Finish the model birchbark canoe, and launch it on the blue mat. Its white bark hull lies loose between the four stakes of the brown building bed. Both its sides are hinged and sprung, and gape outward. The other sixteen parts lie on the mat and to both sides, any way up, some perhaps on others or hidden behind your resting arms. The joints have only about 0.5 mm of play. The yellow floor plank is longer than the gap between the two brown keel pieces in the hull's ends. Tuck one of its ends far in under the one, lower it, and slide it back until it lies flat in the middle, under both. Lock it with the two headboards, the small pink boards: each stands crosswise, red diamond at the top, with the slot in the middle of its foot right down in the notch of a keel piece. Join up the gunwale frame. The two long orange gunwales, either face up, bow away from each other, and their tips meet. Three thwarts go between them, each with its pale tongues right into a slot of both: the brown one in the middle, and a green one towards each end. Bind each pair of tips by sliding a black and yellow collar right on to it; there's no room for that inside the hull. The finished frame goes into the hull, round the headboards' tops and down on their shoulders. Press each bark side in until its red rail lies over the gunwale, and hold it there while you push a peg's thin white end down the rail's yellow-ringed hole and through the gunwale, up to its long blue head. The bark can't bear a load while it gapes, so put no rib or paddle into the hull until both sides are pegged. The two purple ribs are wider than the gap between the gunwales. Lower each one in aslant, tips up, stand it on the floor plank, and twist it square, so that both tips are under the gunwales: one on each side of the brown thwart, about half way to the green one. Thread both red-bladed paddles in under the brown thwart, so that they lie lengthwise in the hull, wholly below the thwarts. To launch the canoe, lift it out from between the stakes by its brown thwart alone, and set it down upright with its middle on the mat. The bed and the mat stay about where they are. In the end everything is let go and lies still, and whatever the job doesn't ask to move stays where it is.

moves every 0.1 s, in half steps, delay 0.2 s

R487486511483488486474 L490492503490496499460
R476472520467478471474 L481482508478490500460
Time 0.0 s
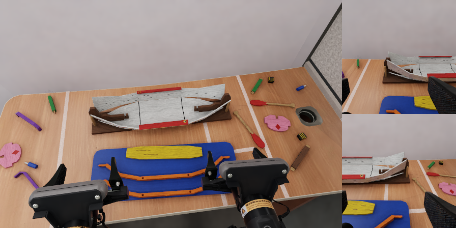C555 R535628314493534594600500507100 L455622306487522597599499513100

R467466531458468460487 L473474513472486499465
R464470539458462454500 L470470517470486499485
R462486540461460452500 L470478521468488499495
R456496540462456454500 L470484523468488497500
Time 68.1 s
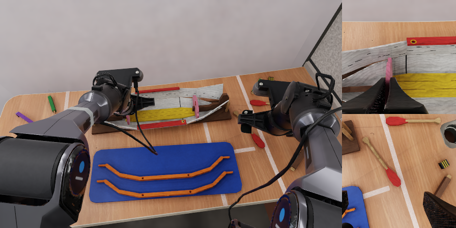C555 R562636333511594532598495482097 L466647360496587549599498512004

L503520490497498508497
L501522490495500506497
L499520492
L497520490
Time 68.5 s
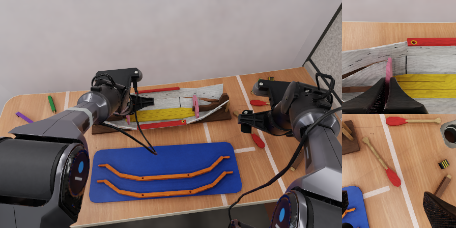C555 R562636333511594532598495482097 L466647360495587550599499512004

L499522490
L499522490
L499520490
L497520490
L497520490
L497520490
L499516490496500504497
L501510490495498508497
L503504490493498511497
L503504490493498509497
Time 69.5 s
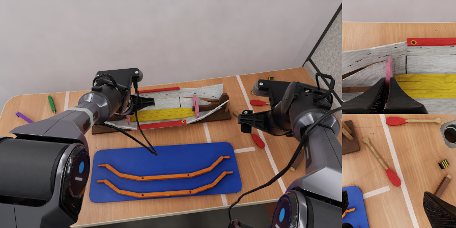C555 R562636333511594532598495482097 L466647360494586550599500512004

L495508491497498494497
L489510491500498480497
L491510491500500480497
L497514492499500494497
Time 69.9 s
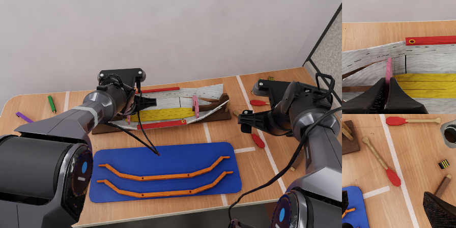C555 R562636333511594532598495482097 L467647360493587549599501512004

L503516492495498508497
L503518492495498508497
L501520492495500506497
L499520492
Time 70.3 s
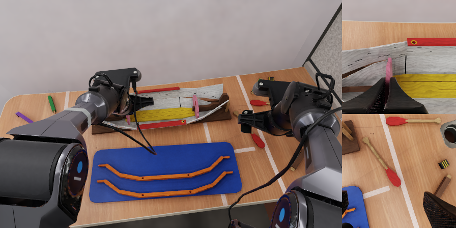C555 R562636333511594532598495482097 L466647360496587550599497512004

L499520492
L499520492
L499520492
L499520492
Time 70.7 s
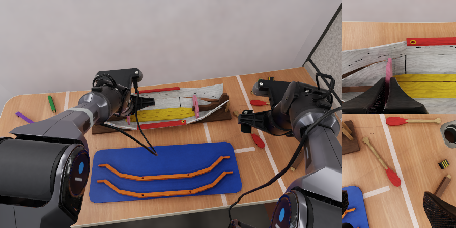C555 R562636333511594532598495482097 L466647360495586550599499512004

L499520492
L499520492
L499520492
L501514492495498506497
L503508492493498509497
L503504490493498511497
L497508492494500495497
L491512491498500482497
L491510491500500482497
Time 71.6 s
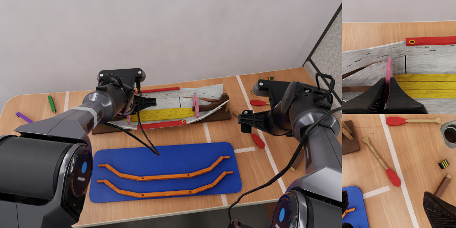C555 R562636333511594532598495482097 L467647360492587549599503512004

L499514492499498494497
L503518490495498506497
L503520490495498508497
L501520492495500506497
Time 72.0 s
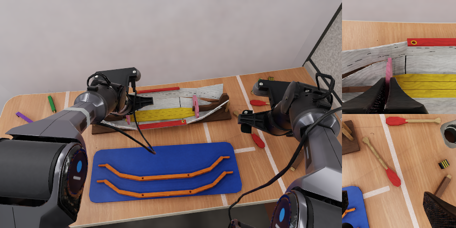C555 R562636333511594532598495482097 L466647360498587550599496512004

L501520492
L499520492
L499520492
L499520490
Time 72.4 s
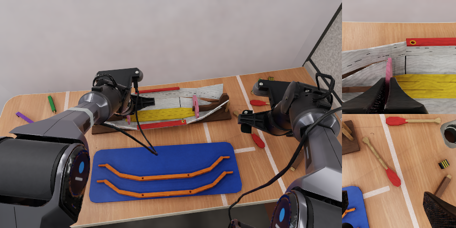C555 R562636333511594532598495482097 L466647360495586550599499512004

L499520490
L499520492
L499520490
L499520490
L501514490494500503497
L503508490493498509497
L503504490493498511497
L497508490496498498497
L491512491498498482497
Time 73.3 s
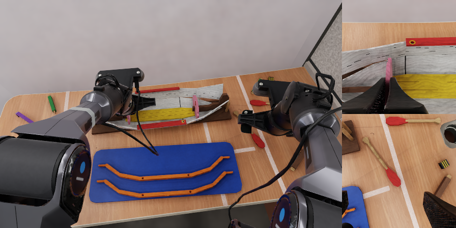C555 R562636333511594532598495482097 L467647360493587550599501512004

L491512491498500482497
L497514490499500494497
L503518490495498506497
L503520490495498508497
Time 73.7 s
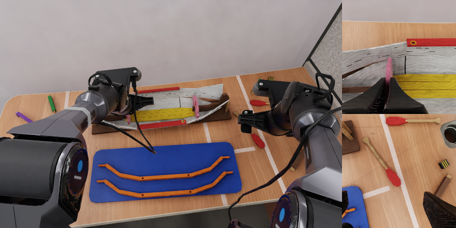C555 R562636333511594532598495482097 L466647360498587550599496512004

L501522490495500506497
L499520490
L499520490
L499520490
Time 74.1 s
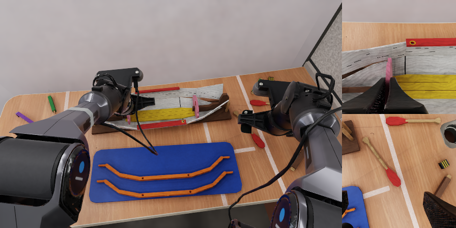C555 R562636333511594532598495482097 L466647360495586550599498512004

L499520490
L499520490
L499520490
L499520490
L499520490
L501512492
L501504494
L500496496
L500488498
L500480496
L501474494
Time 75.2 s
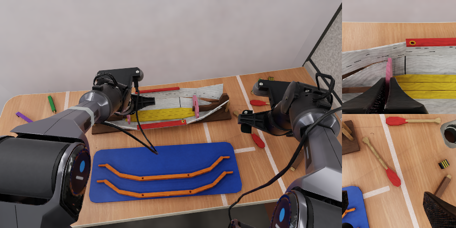C555 R562636333511594532598495482097 L467647360495587549599499512004

L500466496
L500460498
L494460497510498499497
L486464497516498500497
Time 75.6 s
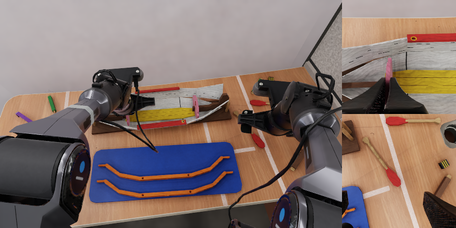C555 R562636333511594532598495482097 L466647359494589545599501512004

L482470494520498500497
L479474494522498500497
L482474500518498500497
L482476500518498502497
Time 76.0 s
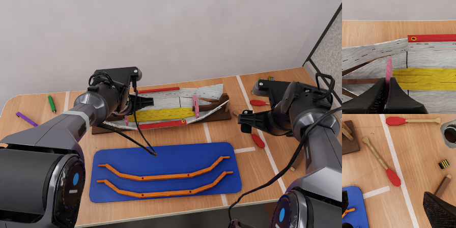C555 R562636333511594532598495482097 L466644357494587549599500512004

L478478498518498502497
L476478498518498502497
L472478497520498504497
L468478495520498504497
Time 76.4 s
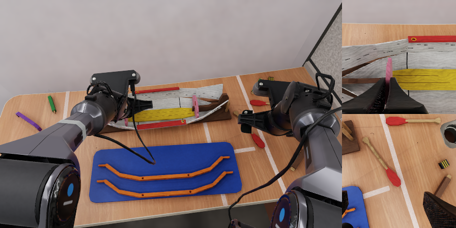C555 R562636333511594532598495482097 L465644356495583555599498512004

L466478495518498506497
L468478497512496505497
L472478499508496505497
L472480499506494503497
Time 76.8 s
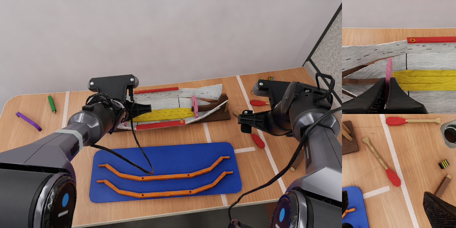C555 R562636333511594532598495482097 L465643355496579561599497510004

L474480499506496503497
L474480499506496505497
L478484500504496504497
L490490499
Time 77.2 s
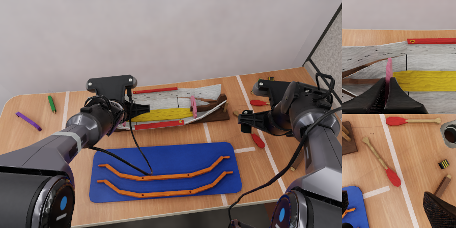C555 R562636333511594532598495482097 L463642355495578563599498511004

L510496501
L514498503
L514500503
L512500503
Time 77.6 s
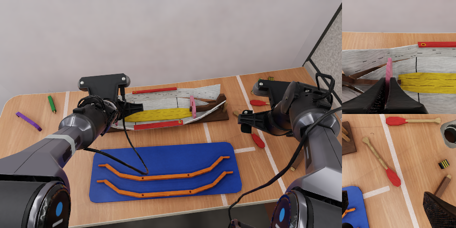C555 R562636333511594532598495482097 L459641355491577563599500514004

L508500503
L504500502
hold
hold
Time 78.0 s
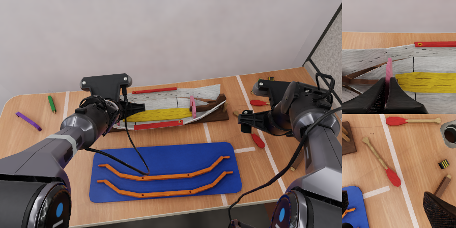C555 R562636333511594532598495482097 L460641355492577563599500513004

hold
L498504504
L494508503
L490512503500502502497
L492516503
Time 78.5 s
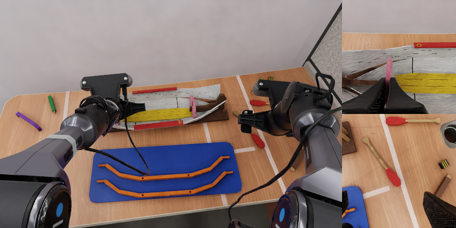C555 R562636333511594532598495482097 L460641355492577564599499513004

L492518501
L494516499
L494516499
L492514503494500499497
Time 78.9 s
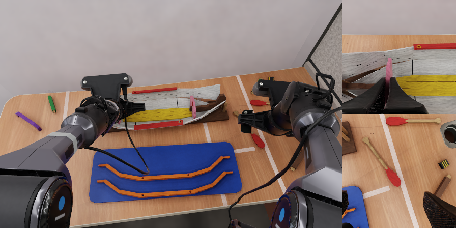C555 R562636333511594532598495482097 L460642357493576565599499512004

L491514505490498499497
L491510509478500498497
L491508509466498497497
L494508501470500497497
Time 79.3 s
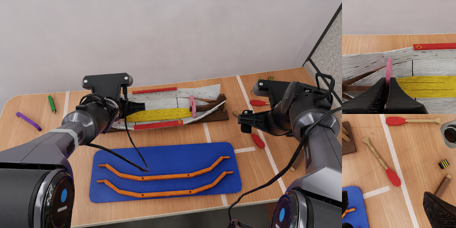C555 R562636333511594532598495482097 L460643358494577563599499511004

L501512494475498506497
L505514492478498516497
L507516493483496524497
L507514493487496531497
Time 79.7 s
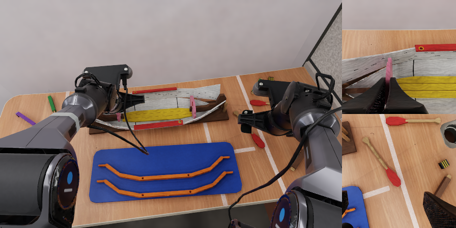C555 R562636333511594532598495482097 L460643360493585552599501511004

L507514493491496531497
L505514494491496527497
L505514494494496523497
L501518494494498516497
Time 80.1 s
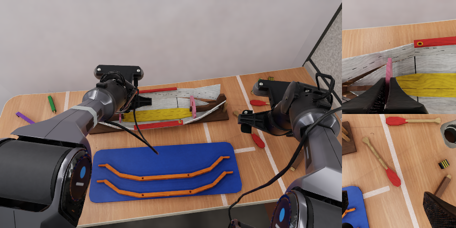C555 R562636333511594532598495482097 L462644360480586548598517511004

L500522496495500510497
L498526496496500504497
L500500500500500500497
hold
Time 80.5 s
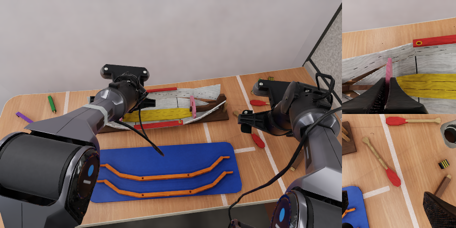C555 R562636333511594532598495482097 L463644360473584547596524512004

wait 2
L494504497498500498497
L488504495496500496497
L485502492497500492497
L487504493497500494497
L491510493496498502497
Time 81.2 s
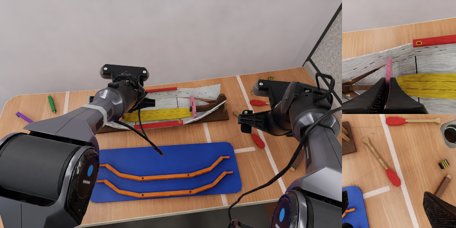C555 R562636333511594532598495482097 L462644360474584547597523512004

L493516491495498510497
L493518491495498514497
L493522493495500512497
L493526493495500508497
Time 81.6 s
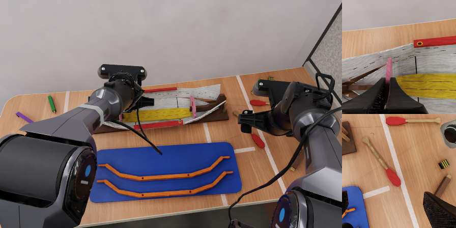C555 R562636333511594532598495482097 L462644360475585547597521512004

L493530493493500505497
L500500500500500500497
hold
L498504500
